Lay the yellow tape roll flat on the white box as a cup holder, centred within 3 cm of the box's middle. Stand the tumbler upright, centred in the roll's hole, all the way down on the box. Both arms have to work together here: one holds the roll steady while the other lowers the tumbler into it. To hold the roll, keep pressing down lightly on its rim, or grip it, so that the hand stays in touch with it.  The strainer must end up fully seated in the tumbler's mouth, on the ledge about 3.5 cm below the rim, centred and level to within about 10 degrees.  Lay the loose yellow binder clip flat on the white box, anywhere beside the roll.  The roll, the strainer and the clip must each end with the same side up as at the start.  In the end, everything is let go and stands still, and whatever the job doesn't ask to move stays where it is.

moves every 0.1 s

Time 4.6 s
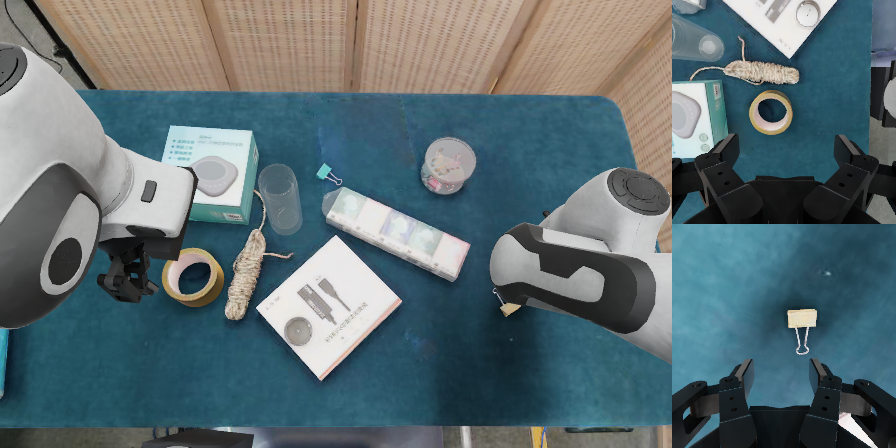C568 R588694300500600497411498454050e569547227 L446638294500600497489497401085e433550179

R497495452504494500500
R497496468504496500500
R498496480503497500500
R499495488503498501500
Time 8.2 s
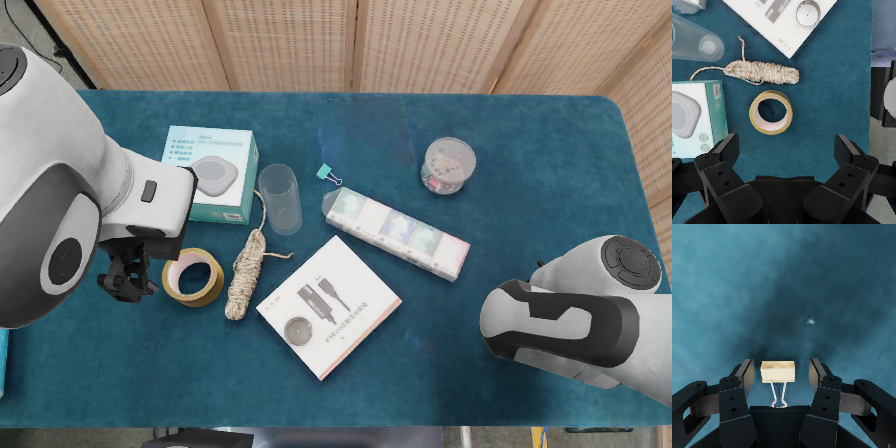C568 R588705287500600501413500451050e570548229 L446638294500600497489497401085e433550179

R500507509
R500507508
R500507508
R500507508
R500507508
R500507508
R500508507
R499507505
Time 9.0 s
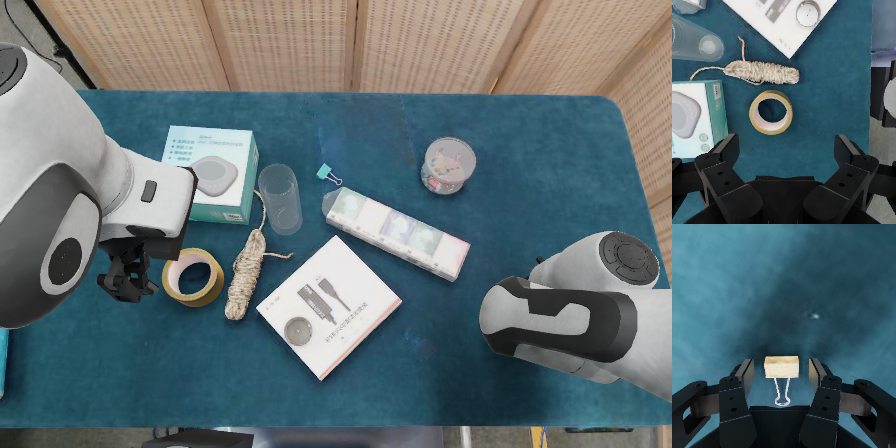C568 R588705289500600501413500451050e571549230 L446638294500600497489497401085e433550179

R499506502
R499504501
R500502500
hold
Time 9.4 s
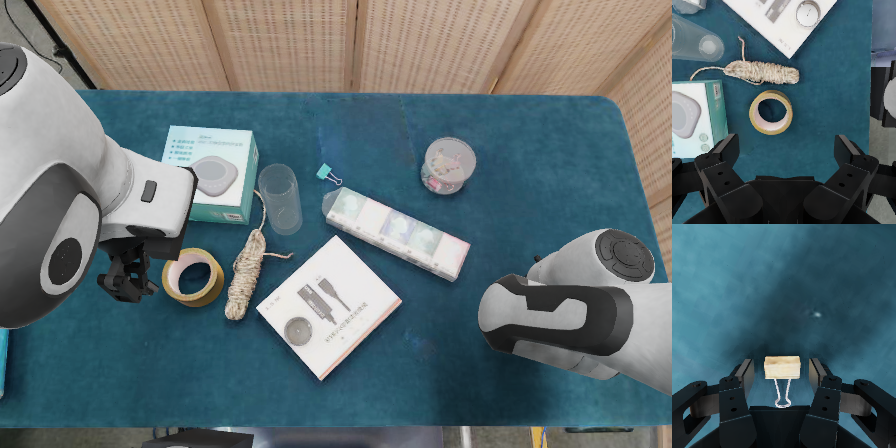C568 R588706290500600501413500451050e571549232 L446638294500600497489497401085e433550179

hold
hold
R500500500499501499460
R499500500499501500460
R499500500499501500460
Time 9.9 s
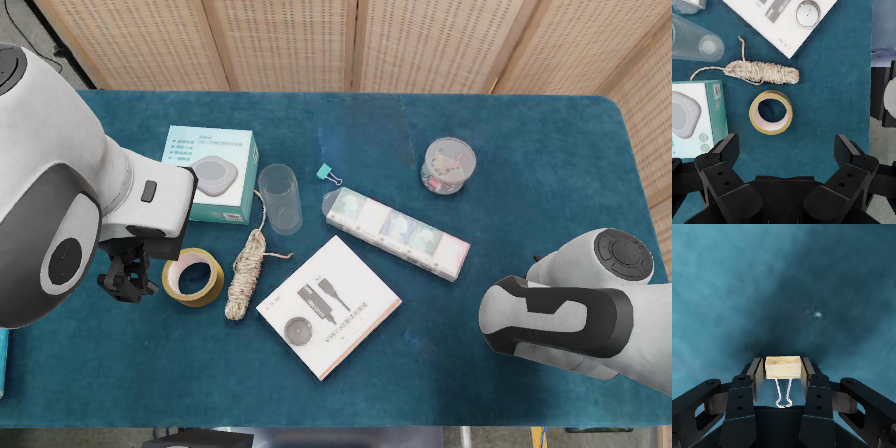C568 R588706290500600501413500451032e571549232 L446638294500600497489497401085e433550179

R499500499499500500466
R499501499499500500471
R499501499499500500471
R499501499499500500471
